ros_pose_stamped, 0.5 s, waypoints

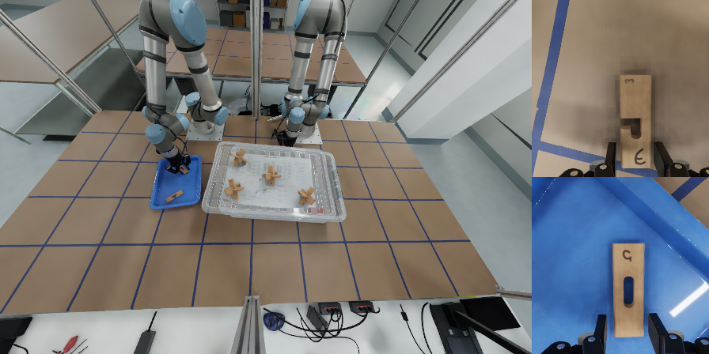R 377 -428 23, 0 0 -100, -76 65 0, 42. L 213 216 18, 0 0 -100, -96 -27 0, 38. Camera 870 7 819, -49 7 -87, 2 100 6
right_pose: {position: {x: 0.3771, y: -0.4283, z: 0.0228}, orientation: {x: -0.417, y: 0.909, z: 0.001, w: 0.001}}
right_gripper: {position: 0.0422}
left_pose: {position: {x: 0.2130, y: 0.2159, z: 0.0182}, orientation: {x: -0.797, y: 0.604, z: 0.001, w: 0.001}}
left_gripper: {position: 0.0384}

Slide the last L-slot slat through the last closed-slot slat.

right_pose: {position: {x: 0.3761, y: -0.4281, z: 0.0173}, orientation: {x: -0.417, y: 0.909, z: 0.002, w: -0.002}}
right_gripper: {position: 0.0000}
left_pose: {position: {x: 0.2129, y: 0.2159, z: 0.0164}, orientation: {x: -0.797, y: 0.604, z: 0.001, w: 0.001}}
left_gripper: {position: 0.0000}
